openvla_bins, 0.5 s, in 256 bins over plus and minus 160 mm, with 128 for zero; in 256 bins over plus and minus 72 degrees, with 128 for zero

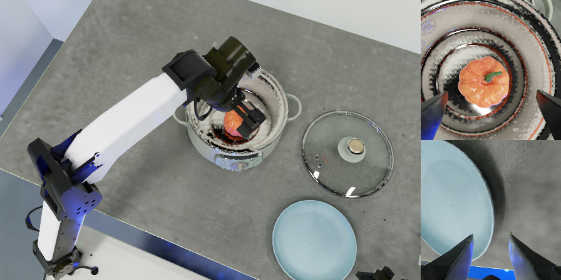R 331 302 670, -38 -2 93, 64 71 28, 34. L 61 -68 701, 37 15 92, 62 70 -36, 88. Camera 802, 0 -33 -94

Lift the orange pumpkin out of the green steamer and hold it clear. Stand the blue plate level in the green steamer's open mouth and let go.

118 129 153 128 128 128 98 132 137 173 121 119 132 255
